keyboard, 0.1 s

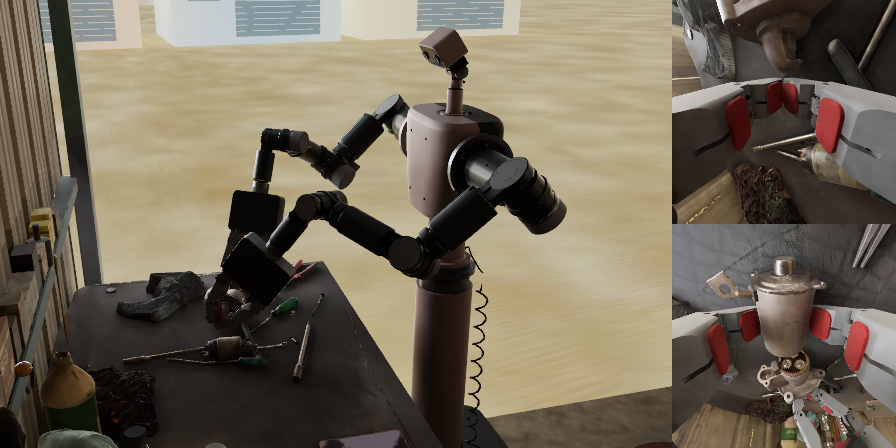R -251 831 1772, -15 92 -36, 93 1 -36, 44. L -293 820 1541, -56 79 23, 74 61 -29, 11. Base. Camera 856, 0 34 94, 100 0 0

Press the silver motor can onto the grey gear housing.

R> x1 L> d5 r2 s1 x1
